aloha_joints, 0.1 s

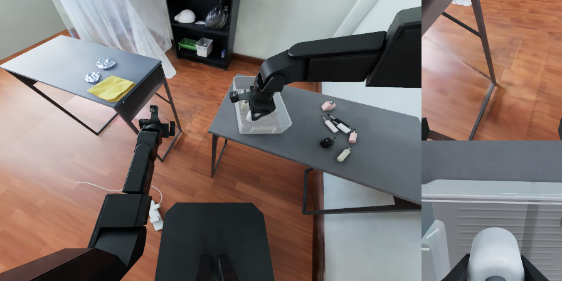R joints -86 32 110 -88 -71 31 62, 556 -139 50, 3 2 -100, 100 2 3, 34. L joints 6 -8 -1 86 1 1 -34, 610 259 -72, 85 7 -52, 1 -99 -13, 99. Torso joints 120. Base. Camera 218 25 439, 50 0 -87, 0 -100 1
[0.101, -0.136, -0.018, 1.507, 0.010, 0.012, -0.586, 0.99, -1.510, 0.563, 1.920, -1.528, -1.247, 0.550, 1.082, 0.34, 0.120, 0.000, 0.000, 0.000]

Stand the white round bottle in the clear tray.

[0.101, -0.136, -0.018, 1.507, 0.010, 0.012, -0.586, 0.99, -1.498, 0.559, 1.922, -1.522, -1.234, 0.550, 1.072, 0.28, 0.120, 0.000, 0.000, 0.000]
